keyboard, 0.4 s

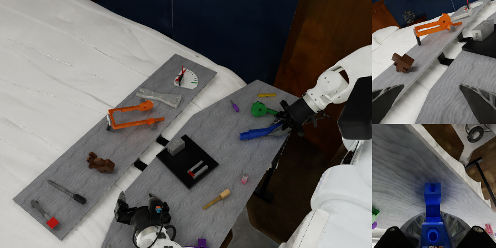R 294 877 676, -67 72 -16, 23 0 -97, 14. L -140 834 406, -33 38 87, 88 45 14, 81. Camera 1038, 0 78 63, 100 0 0

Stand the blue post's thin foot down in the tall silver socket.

R> a12 r26 s3 k4 e5 l2 x14
